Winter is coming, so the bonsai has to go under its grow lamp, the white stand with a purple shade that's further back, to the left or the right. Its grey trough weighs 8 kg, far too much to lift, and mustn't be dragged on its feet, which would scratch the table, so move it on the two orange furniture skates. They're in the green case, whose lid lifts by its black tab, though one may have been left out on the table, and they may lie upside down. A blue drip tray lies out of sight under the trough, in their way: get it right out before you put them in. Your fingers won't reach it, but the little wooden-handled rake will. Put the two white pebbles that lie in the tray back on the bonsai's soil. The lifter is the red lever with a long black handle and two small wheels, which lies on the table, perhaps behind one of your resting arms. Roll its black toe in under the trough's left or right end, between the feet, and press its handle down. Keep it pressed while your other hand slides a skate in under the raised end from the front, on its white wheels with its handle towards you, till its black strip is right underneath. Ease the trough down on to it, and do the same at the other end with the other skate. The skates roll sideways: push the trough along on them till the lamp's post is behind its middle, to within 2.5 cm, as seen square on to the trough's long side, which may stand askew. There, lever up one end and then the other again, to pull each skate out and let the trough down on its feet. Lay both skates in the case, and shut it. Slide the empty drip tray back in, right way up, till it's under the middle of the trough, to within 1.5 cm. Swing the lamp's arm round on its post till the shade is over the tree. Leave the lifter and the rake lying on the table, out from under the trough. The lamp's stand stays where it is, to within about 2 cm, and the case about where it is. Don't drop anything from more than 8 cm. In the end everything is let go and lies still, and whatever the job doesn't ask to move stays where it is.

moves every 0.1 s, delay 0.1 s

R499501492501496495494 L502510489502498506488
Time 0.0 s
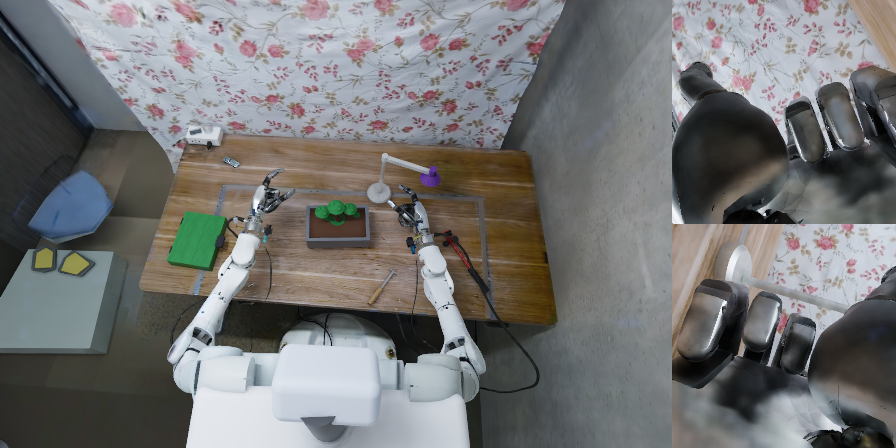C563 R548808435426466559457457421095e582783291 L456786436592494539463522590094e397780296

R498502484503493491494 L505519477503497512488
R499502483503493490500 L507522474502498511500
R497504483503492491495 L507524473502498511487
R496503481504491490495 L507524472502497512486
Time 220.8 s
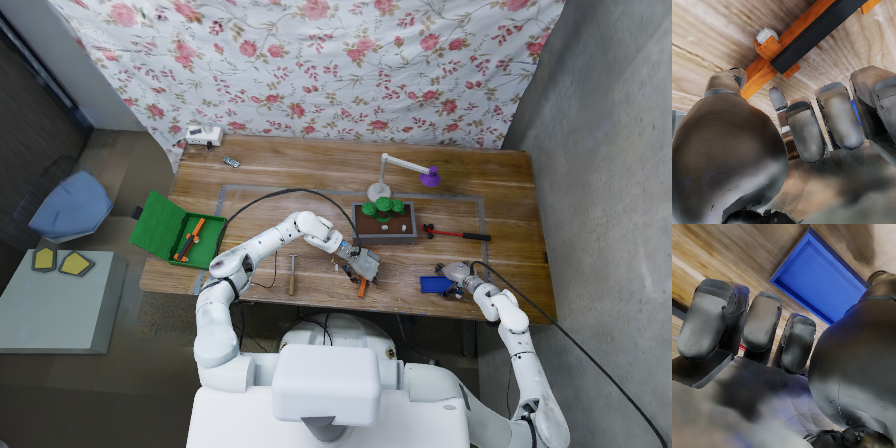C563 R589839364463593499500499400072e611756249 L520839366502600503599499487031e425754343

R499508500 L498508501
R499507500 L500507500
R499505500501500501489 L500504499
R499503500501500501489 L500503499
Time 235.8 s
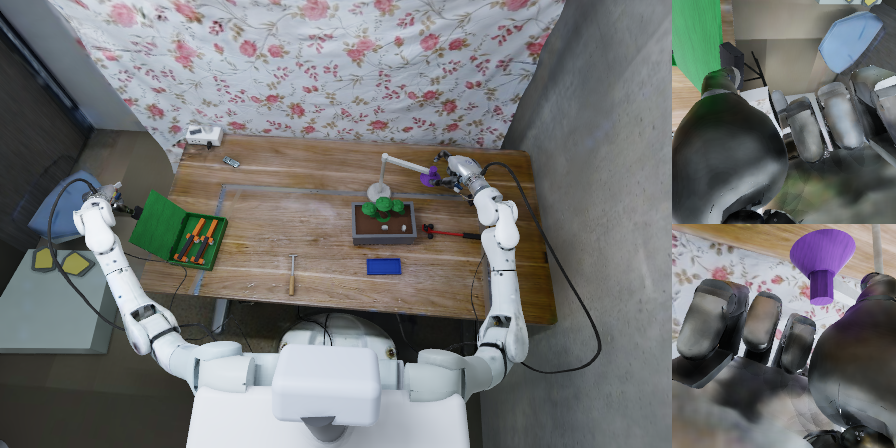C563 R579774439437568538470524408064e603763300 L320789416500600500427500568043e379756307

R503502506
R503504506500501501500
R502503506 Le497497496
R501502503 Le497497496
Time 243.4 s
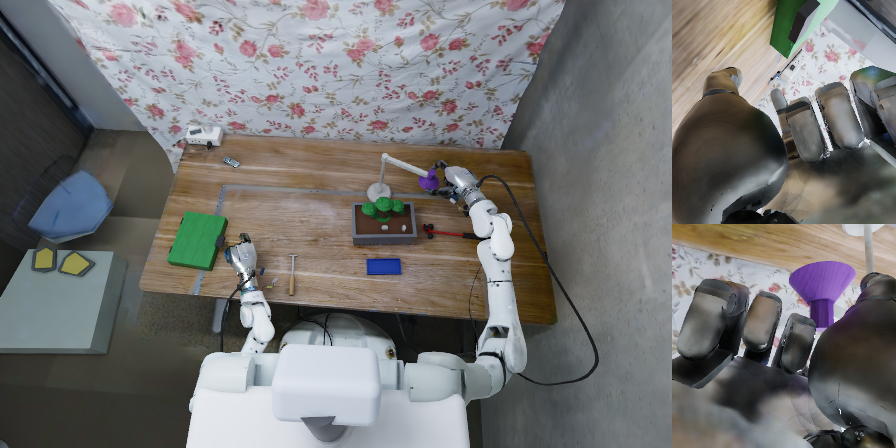C563 R577781433436566539469525408064e602767292 L412831400457569558476430567038e415790257

R486504471 L523495493492518507500
R484504471 L522494494493518507500
R482504473 L523495493493518506500
R480504474 L522494493493519506500
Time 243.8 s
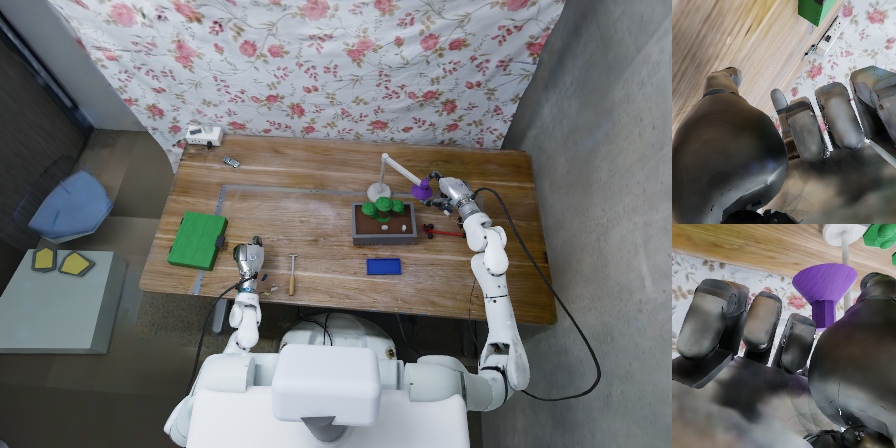C563 R571782423436566539469525408064e603770283 L422832397466574558500438578038e400783254

R478504476 L523494492493519507496e461474505
R477503478 L522494491494518507500
R475503480 L524494490494519507500
R474502481 L524494489493519507500
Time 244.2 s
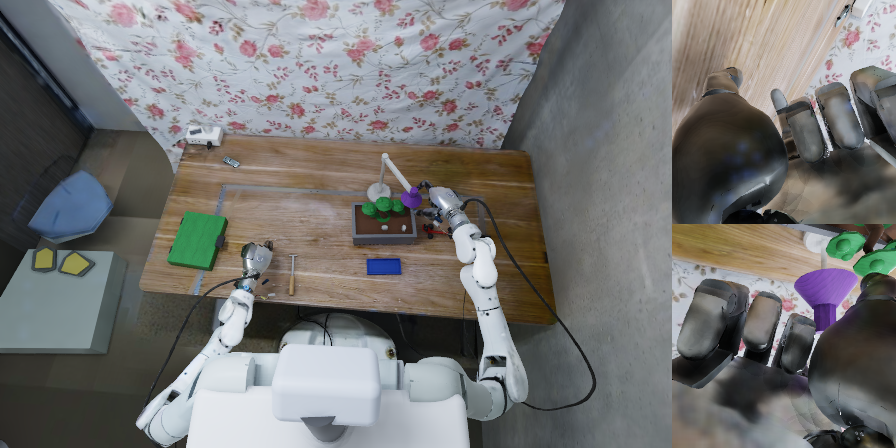C563 R562782415437566540469525408064e601772276 L430832393475578557525448582038e387773256

R471502483 L523493489494519507500
R469503484 L522492489494519506500
R472503487e498502497 L522493487494519506500
R474502490e499501499 L521492487495520506500
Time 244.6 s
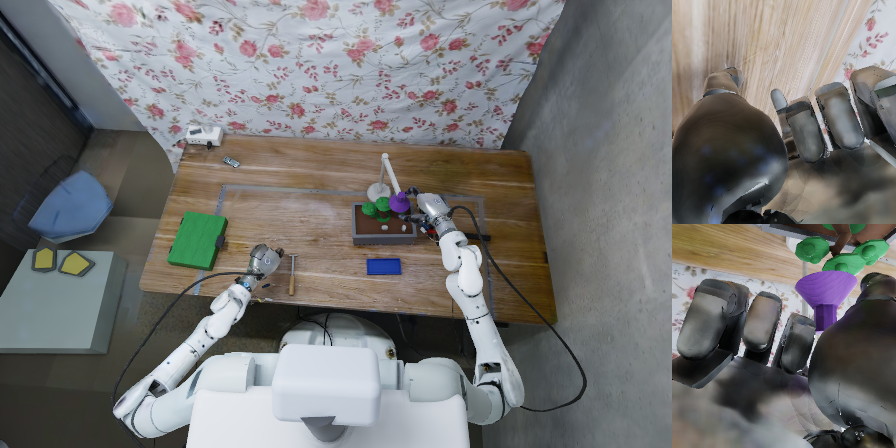C563 R552782410437566540469525408064e600774273 L439832387482583554549461577037e377763262

R480501493 L521492486495520506500
R481500495 L519491487495519506500
R489500497 L519490486495520506500
R494500498 L518490486496520506500
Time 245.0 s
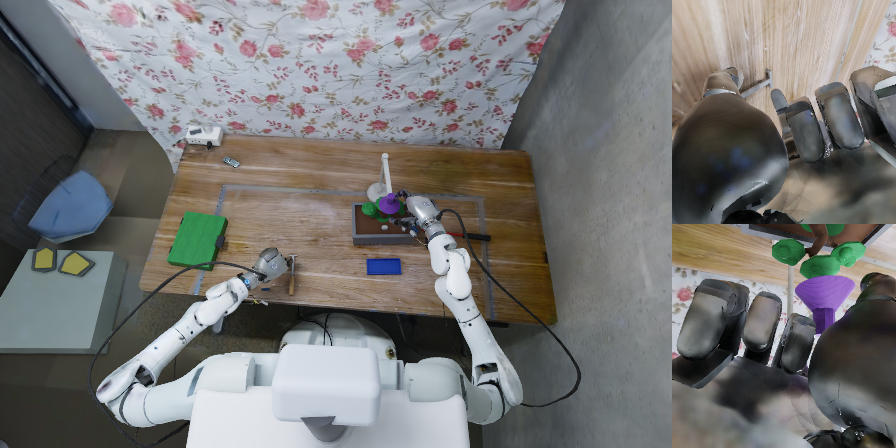C563 R545782408436567539469524408064e599775273 L446831379489587549571473565037e371754270

L516490486496520505500
L516492485495519505500e498496517
L513493485495519506500e501503517
L513491489496518504500
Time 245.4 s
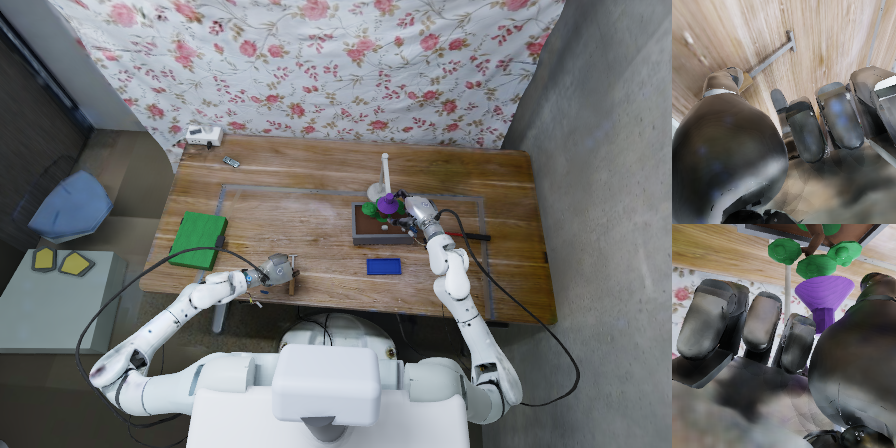C563 R544782408436566539469524408064e599775274 L451831370494590543588485544037e368748278

L511491491496518504500
L508495491496517505500
L506494498498512503500e506511516
L505498501500507501500e507515509
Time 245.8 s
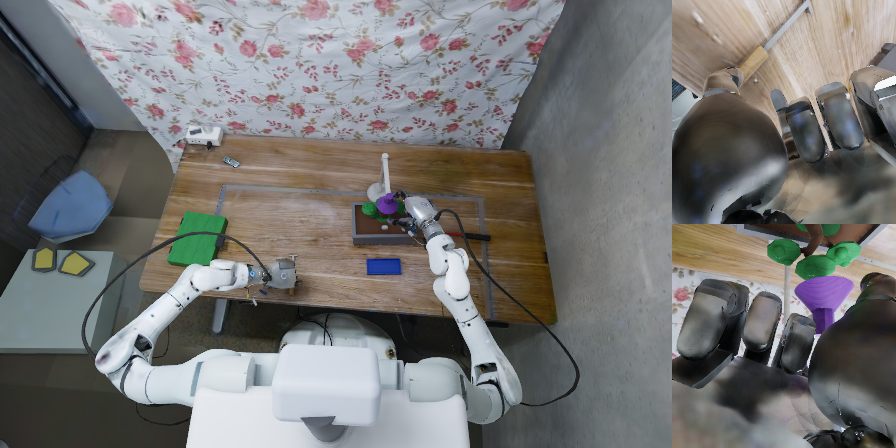C563 R544782408436566539469524408064e599775274 L453830365496593537597495524037e369749287

L507502501500504499500
L506504498499504500500
L505505498499504500500
L505504498499505500500
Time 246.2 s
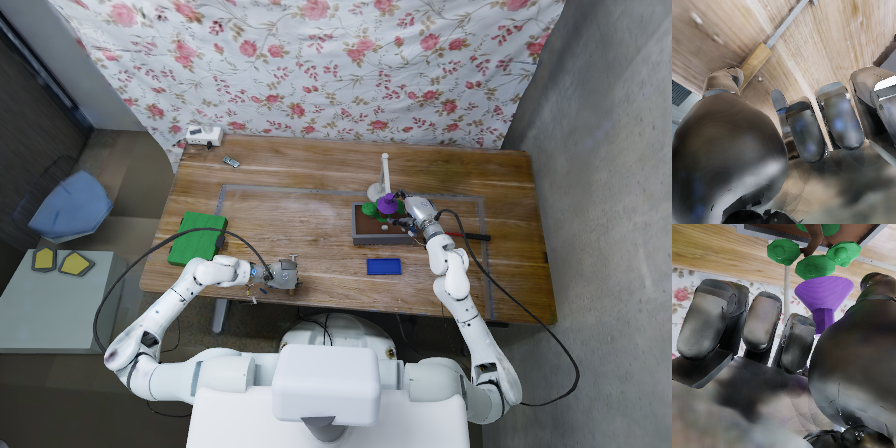C563 R544782408436566539469524408064e599775274 L454832364497593535598497518037e372753289

L504505497499504500500
L504503498500504500500
L503501499
L503499500e503505500
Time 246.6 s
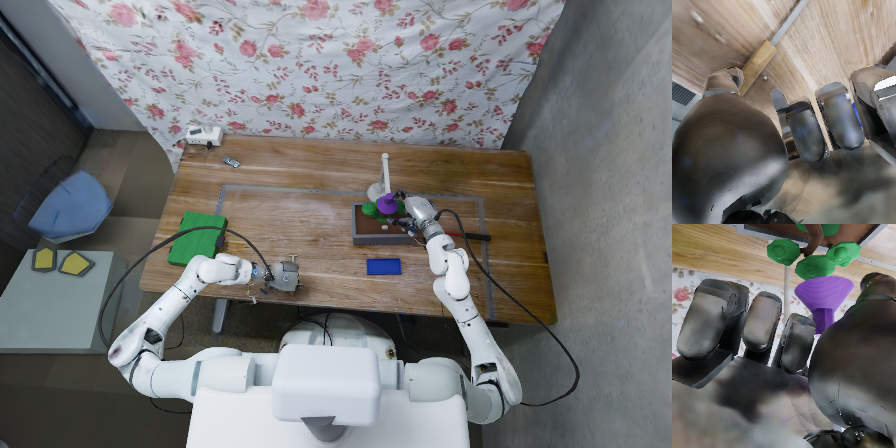C563 R544782408436566539469524408064e599775274 L454834363497594534599498513037e373754291

L503498500
L504498499
L503499498
L502499498
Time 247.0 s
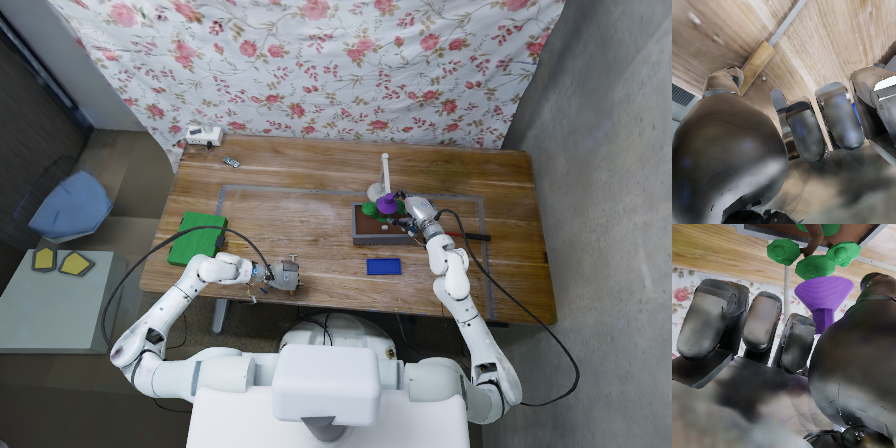C563 R544782408436567539469524408064e599775274 L455834364497594535599498513037e373756291

L502499498
hold
hold
hold
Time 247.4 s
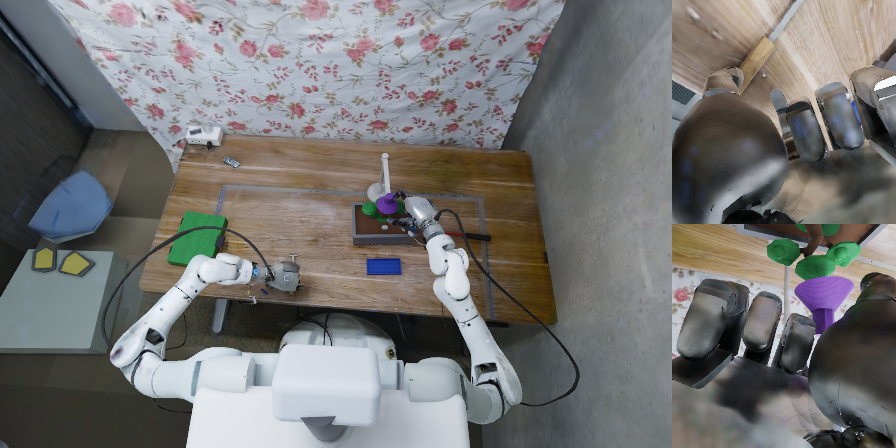C563 R544782408436567539469524408064e599775273 L455834363498594535599497512037e373756291

hold
R510497494 L500511499
R520494488501500501500 L500521497
R529499483503502502496 L501523495
R532506479504503503500 L501518496
R525510481502502502500 L501511499
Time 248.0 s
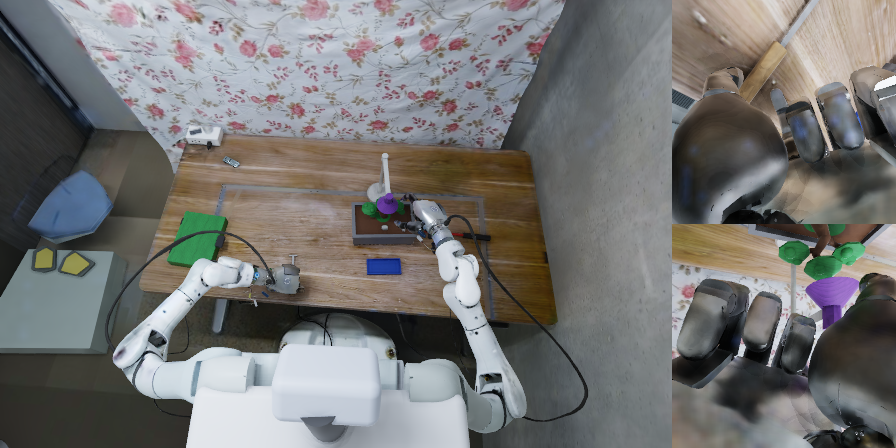C563 R550780403435563541468527409061e599774265 L455840363498594535599498512037e374758290

R522518482503502503496 L501507499499499500484
R522523481505503505500 L501505500499499500484
R522528480503503505500 L500505500
R520531481503503505500 L500503501500500500481
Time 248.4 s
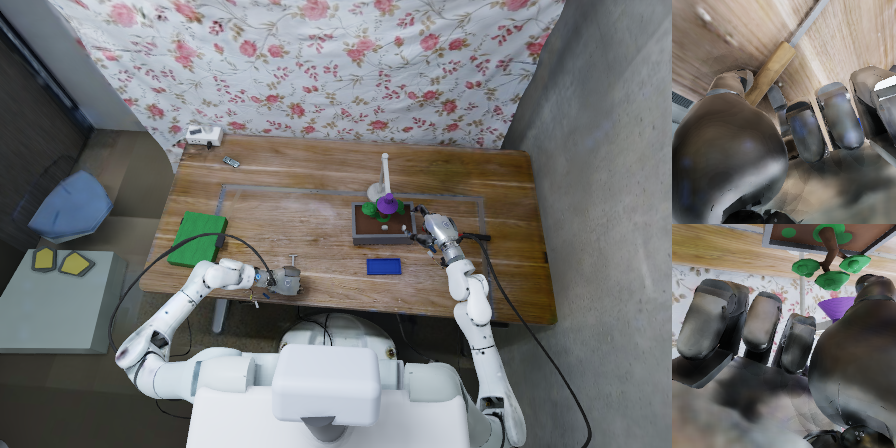C563 R558786395433557547465531412055e596775251 L455843362498594534599498512020e375759290

R520531482505503506500 L500501501500500500480
R518531483504503506500 L500500501500500500488
R518532483503504505494 L500500501500500500488
R518532483505504505494 L500500501500500500488
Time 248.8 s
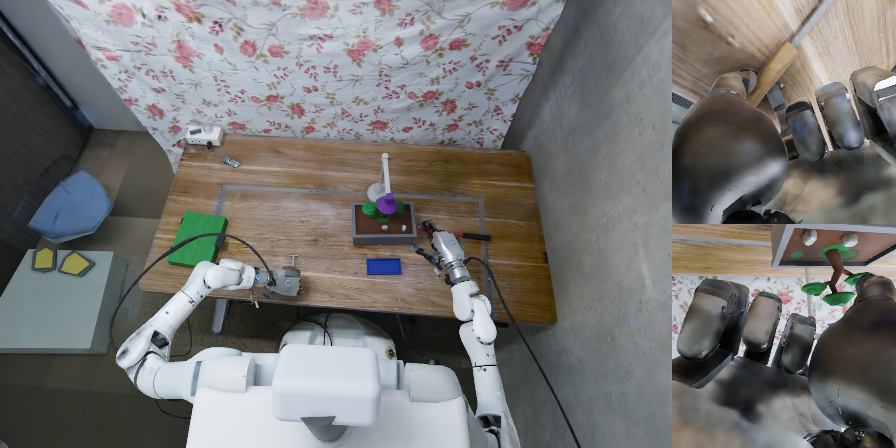C563 R564796389431548554459535416053e591775240 L455843362498594534599498512015e375759290

R516530484504503505500
R514533484503503505500
R514533484505504506500
R513532485504503506500
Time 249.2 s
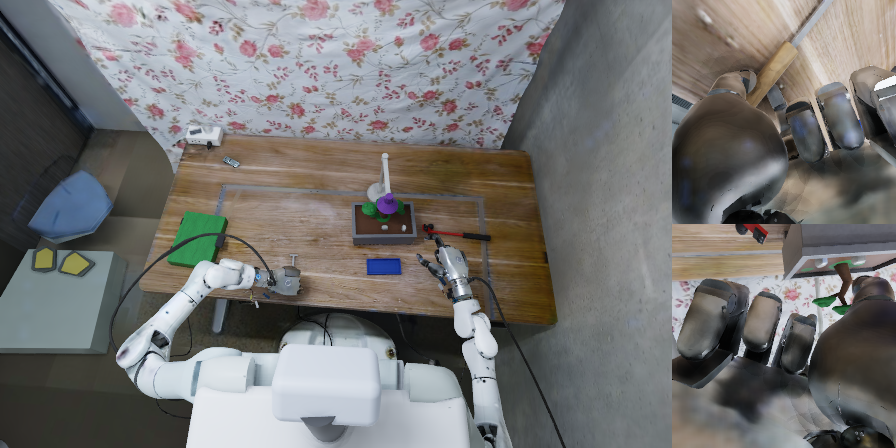C563 R569807383430538561453539421048e587776236 L455843363498594534599498512015e375759290

R510530488502502504500
R508524492502502503500
R505520495502502502500
R504517496502501502500
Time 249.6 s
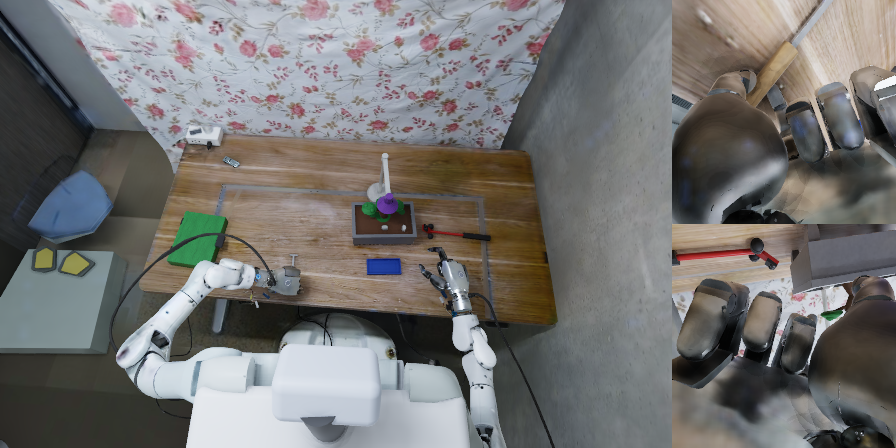C563 R573818378430532564449540424048e585778236 L455843363498594534599498512015e375759290

R503511498
R503509498501501501500
R502507499
R502508498
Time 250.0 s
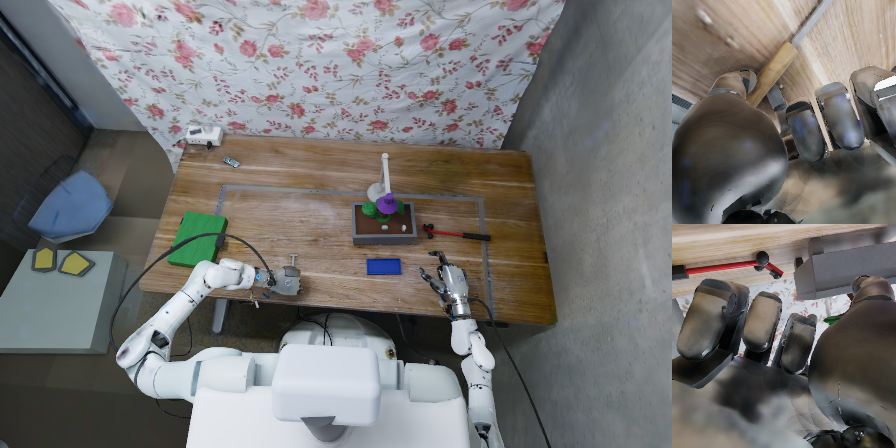C563 R574822377431530566447541426048e584779238 L455843363498594534599498512015e375759290

R502506499501500501500
R502506499
R502507499501501501500
R502505499
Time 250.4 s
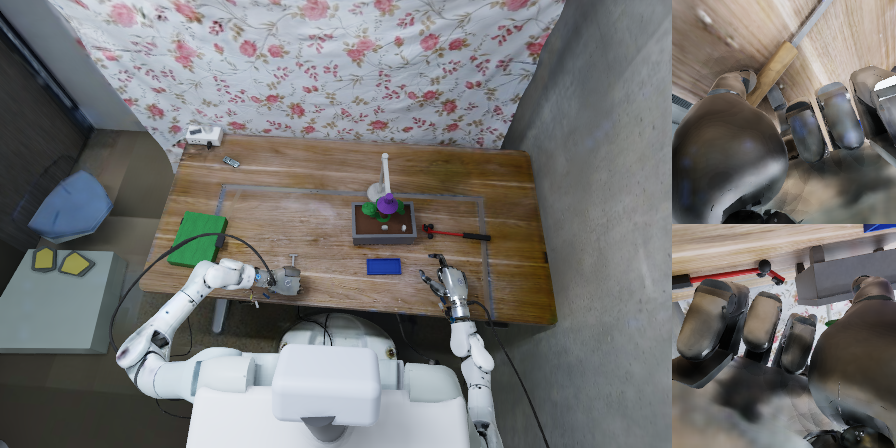C563 R574825377431528566446541426048e584780240 L455843363498594534599498512015e375759290

R500502499
hold
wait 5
L503487499
L505473499
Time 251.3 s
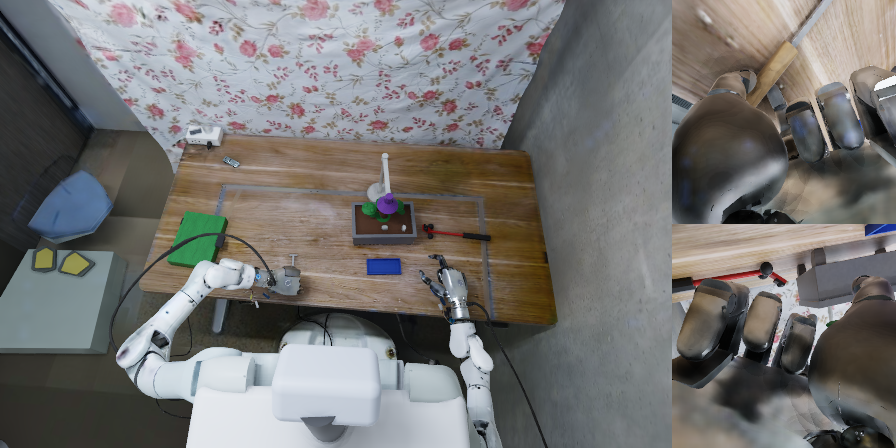C563 R575826376431528567446541427048e583780240 L455843362498594534599498512015e375759290

L518476497
L528488495501499500490
L538492490
L540494490
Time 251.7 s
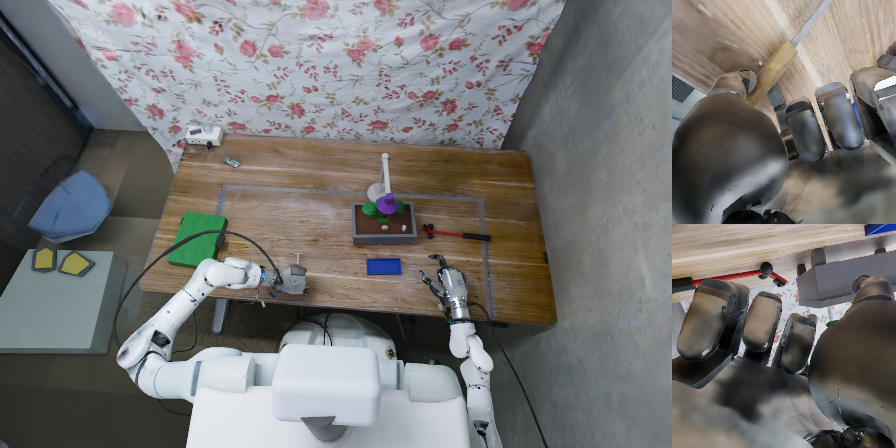C563 R574826376431528567446541427048e583780240 L462836360497594534599498514015e376760291

L540495491500501498490
L541496490
L540496490
L541496490499501498490
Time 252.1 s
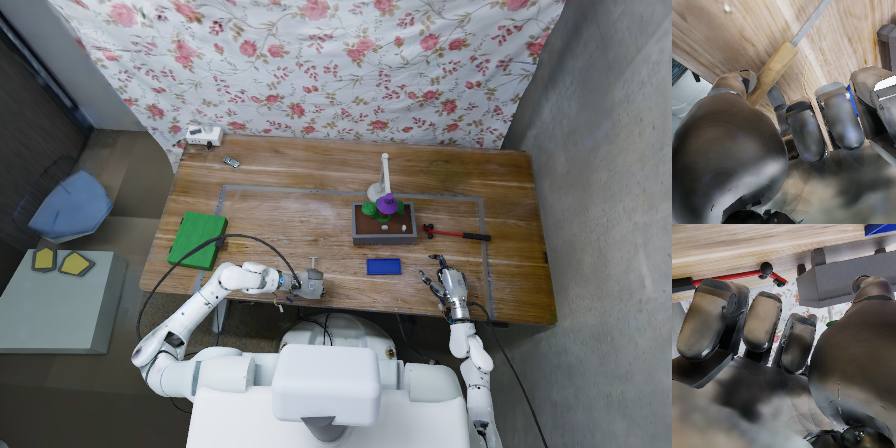C563 R574826376431528567446541427048e583780240 L477835356497594534599498514015e382768292

L541495491
L541496491
L541496490
L541496490
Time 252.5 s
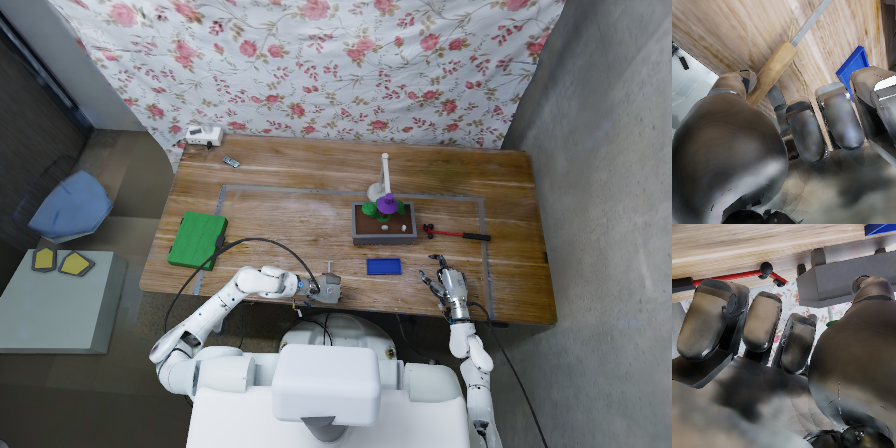C563 R574826376431528567446541427048e583780240 L491835352498594533599498514015e390775295

L541495490499500498490
L541495490e522512509
L541497490e522512509
L539498489
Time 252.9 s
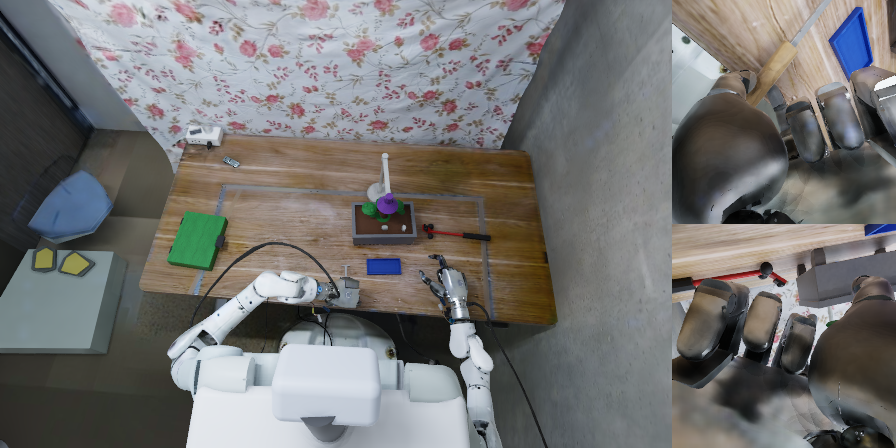C563 R574826376431528567446541427048e583780240 L506834348499595532599497514015e399781297

L539498489
L540498490
L540499490499500499490
L538499490
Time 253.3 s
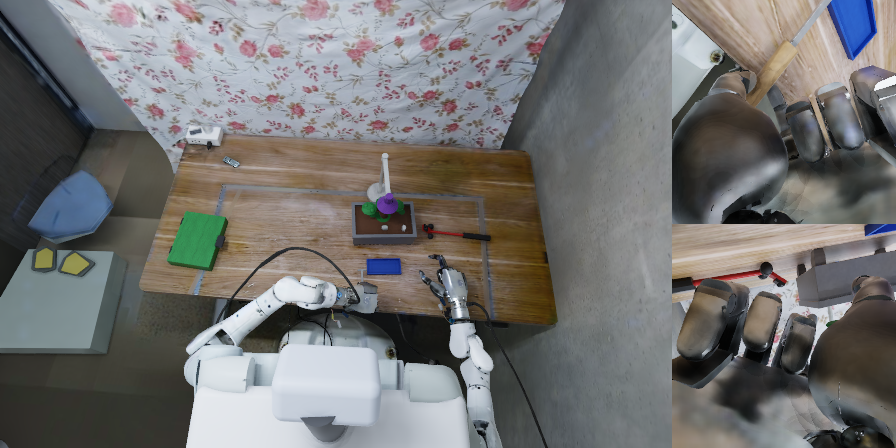C563 R574826376431528567446541427048e583780240 L520834344499595532599497514015e409785299

L533499492
L525500494
L519504496499500499490
L514507497
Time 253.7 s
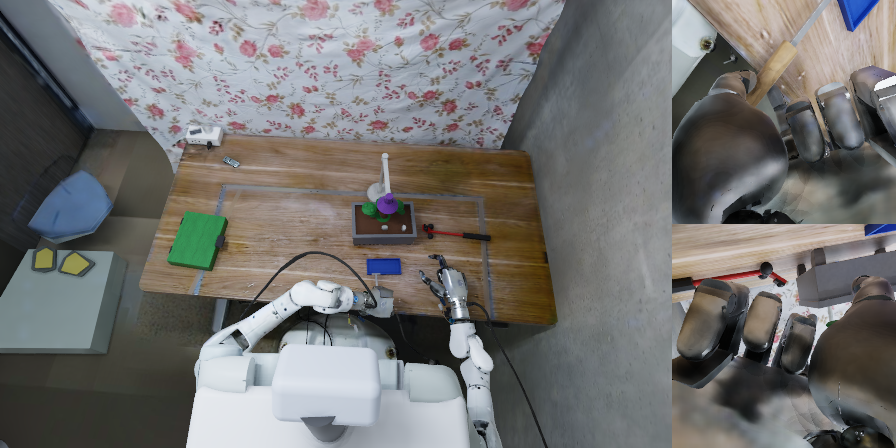C563 R574826376431528567446541427048e583780240 L531835340500595531599496514015e418788300

L512508497
L510506497
L508505498
L507504499
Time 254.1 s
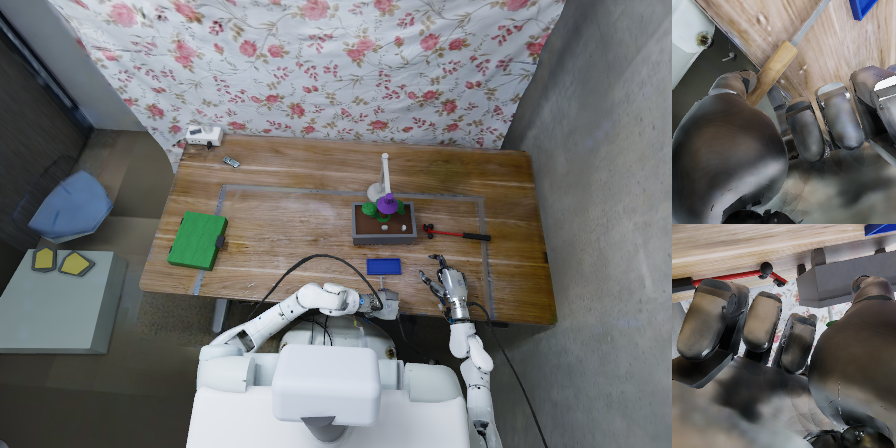C563 R574826376431528567446541427048e583780240 L536838339500595531599496514015e421789299

L507504499
L507504499
L506504498499500500490
L504502499
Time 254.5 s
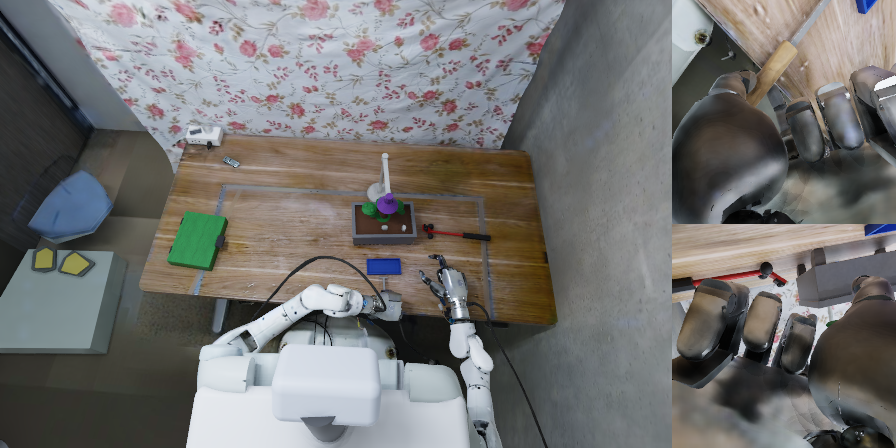C563 R574826376431528567446541427048e583780240 L538840339500595531599496514015e423789299

hold
hold
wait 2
L500502503
L500505506500501502490
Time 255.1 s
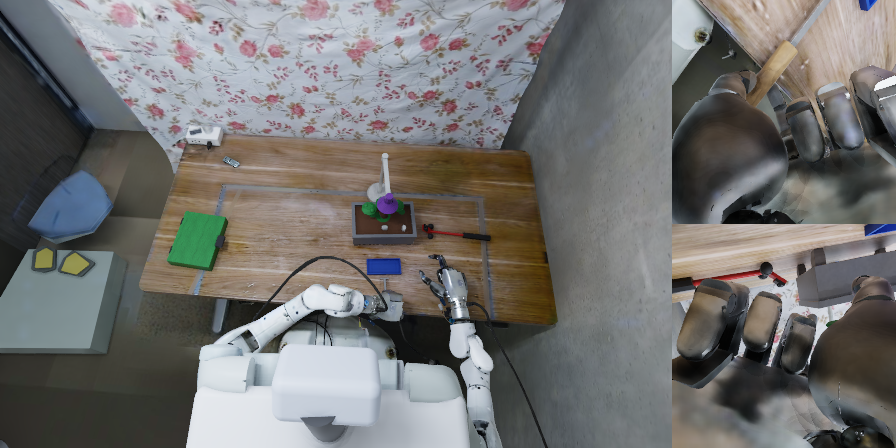C563 R574826376431528567446541427048e583780240 L539840339500595530599496514015e424789300

L500504511
L500501514
L499500523
L498500531
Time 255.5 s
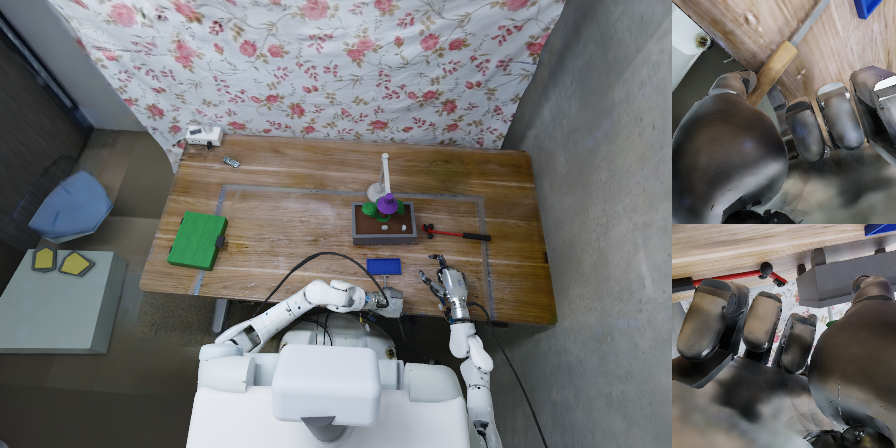C563 R574826376431528567446541427048e583780240 L539842343498595530599498513015e426788304

L498498539
L498498541
L498498541
L498498541
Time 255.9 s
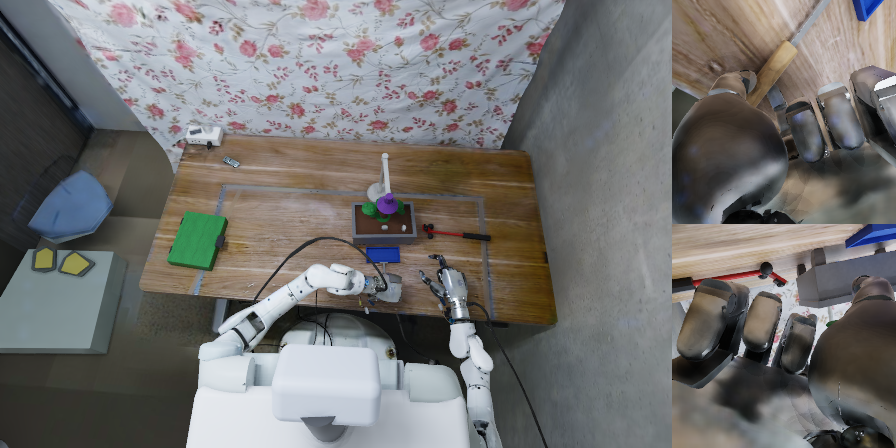C563 R574826376431528567446541427048e583780240 L539842356498596530599498513015e428784312

L498497539
L498497535
L499498526
L499499521
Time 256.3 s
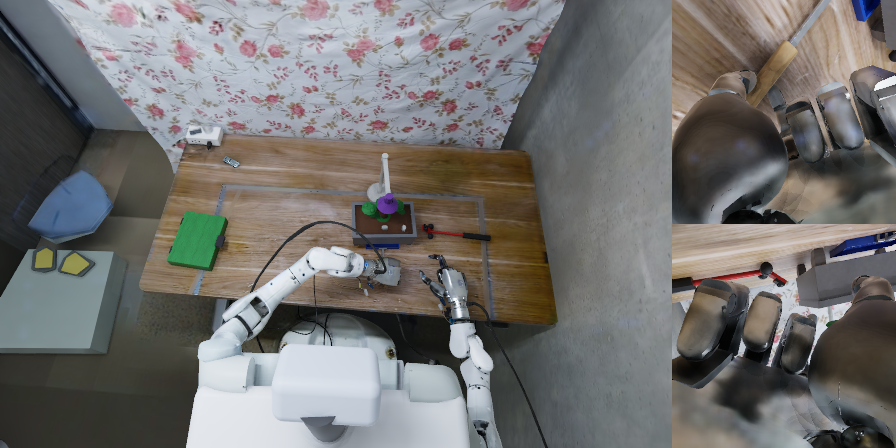C563 R574826376431528567446541427048e583780240 L539842370498595530599498513015e431780320

L499499517
L499499515
L499499512
L499499510
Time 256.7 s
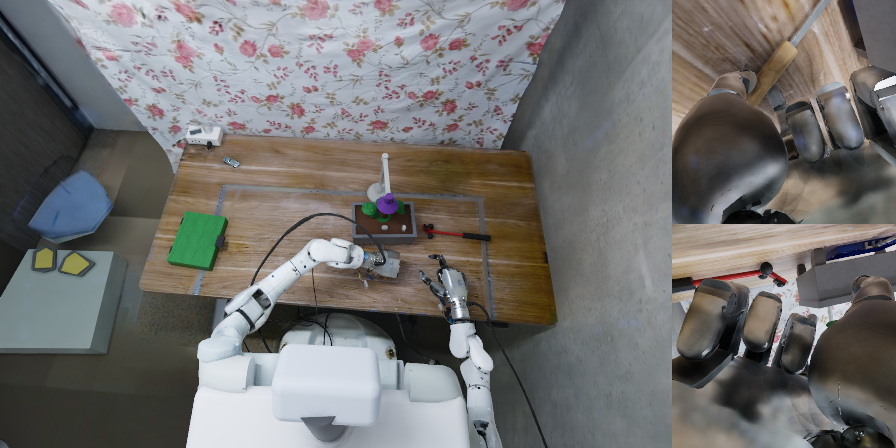C563 R574826376431528567446541427048e583780240 L539841376498595530599498513015e433777325

L499500509
L500500508
L500500507
L500500507
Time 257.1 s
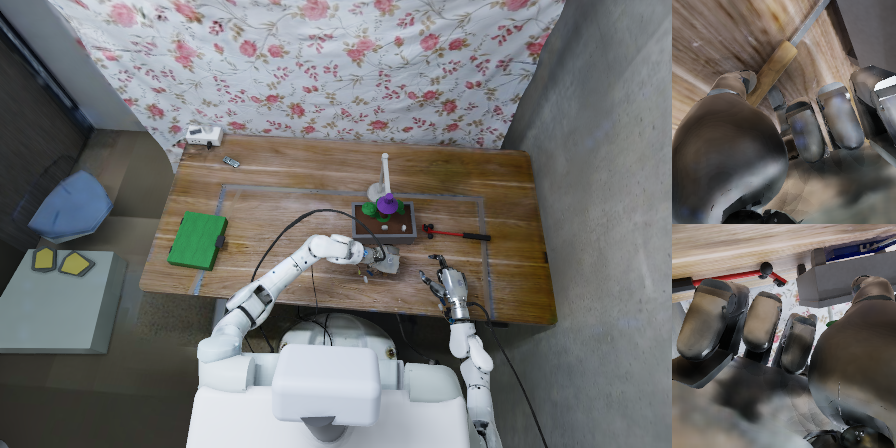C563 R574826376431528567446541427048e583780240 L539841379498595530599498513015e434775327

L499500505
L499500502
hold
hold
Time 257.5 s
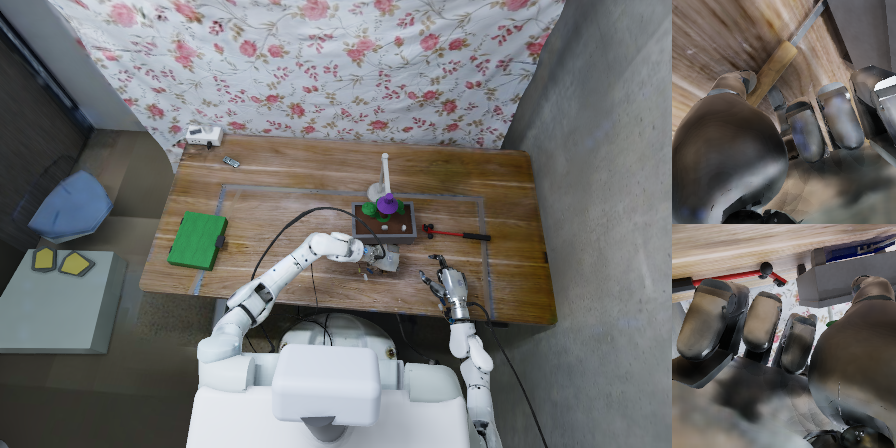C563 R574826376431528567446541427048e583780240 L539841381498595530599498513015e435775327

L501501486501501499490
L501501474
L500503475501500499490
L500504479
L499503481501500499490
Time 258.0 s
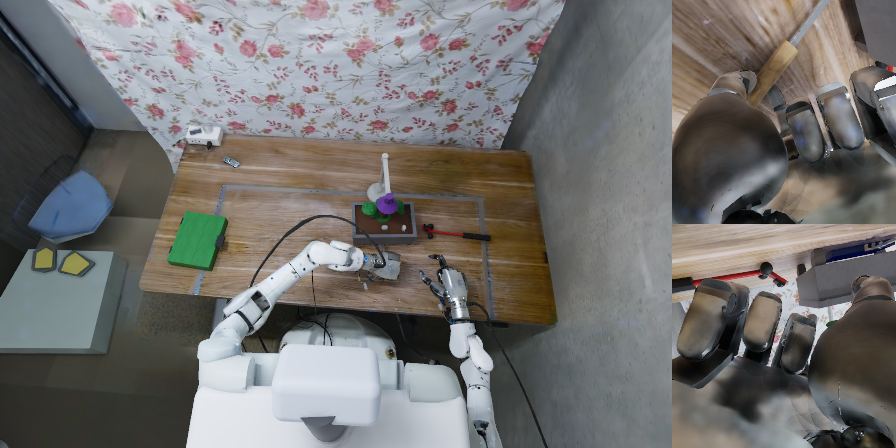C563 R574826376431528567446541427048e583780240 L539841374500595532599496512015e432778323

L500502481
L499503484501501499490
L500502490
L499503491
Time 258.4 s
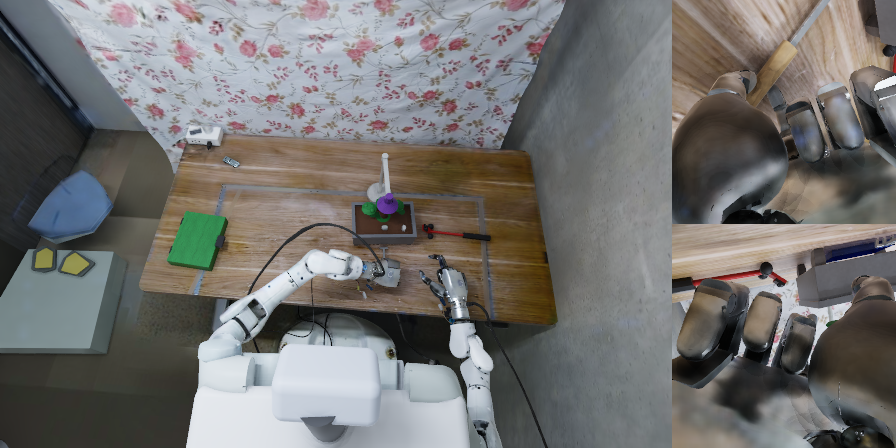C563 R574826376431528567446541427048e583780240 L539842368501594534599495511015e429781318

L500503492
L499504491
L499504491
L499504491
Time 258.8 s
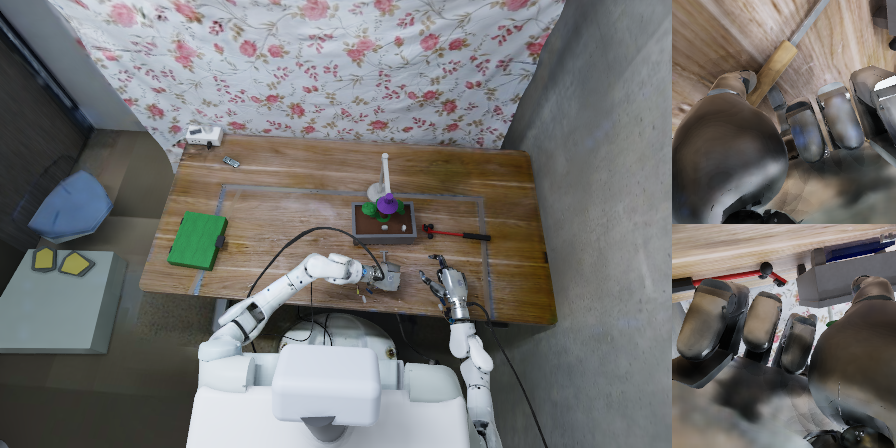C563 R574826376431528567446541427048e583780240 L539842365502594534599494511015e428782316

L500503492
L499502495500499501523
L499501498500499500523
L500501498500500500514
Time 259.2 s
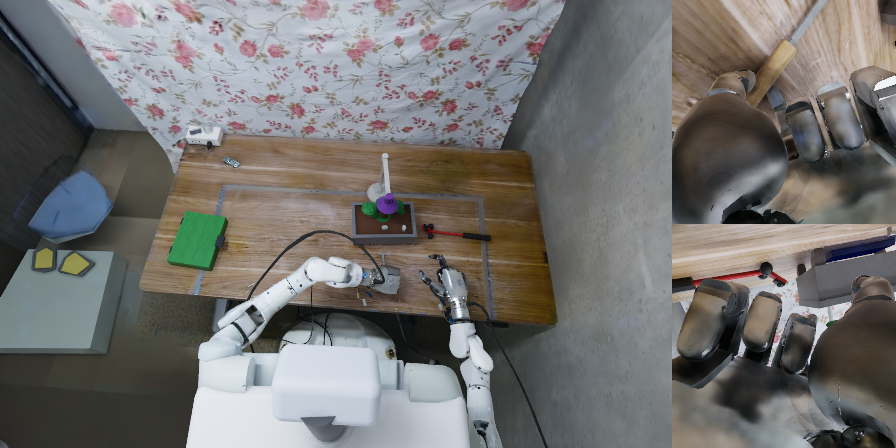C563 R574826376431528567446541427048e583780240 L539843363501594534599495511023e428783315

L499502498
L499502499
L499502498
L499502498
L499502499
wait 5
L500487499
L500473499
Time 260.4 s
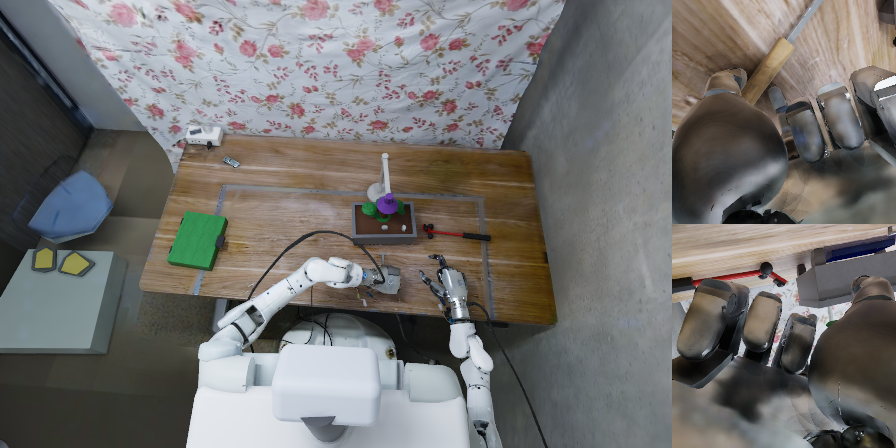C563 R574826376431528567446541427048e583780240 L539843362501594534599495511031e427783315

L486462505500496498506
L471459510501492497506
L462471511502490498507
L463480508501491499505
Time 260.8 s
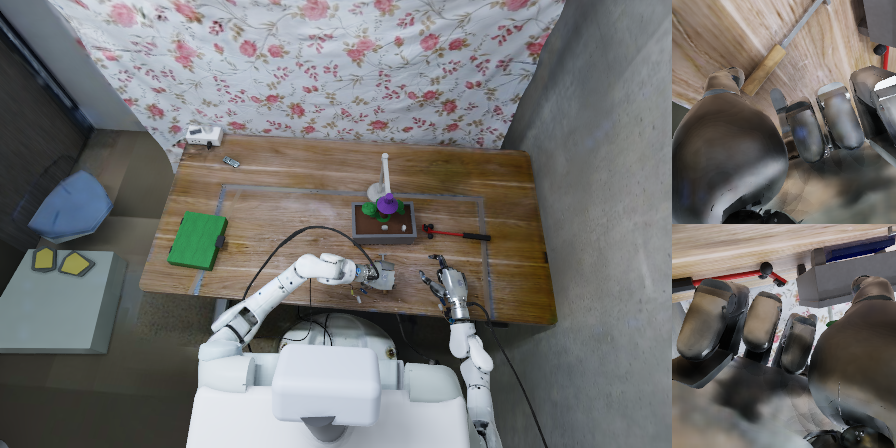C563 R574826376431528567446541427048e583780240 L531831363499594533598495517037e422783313

L468484505500492499500
L468483507501492499500
L466483507501492499500
L466484507501493499500e473493489
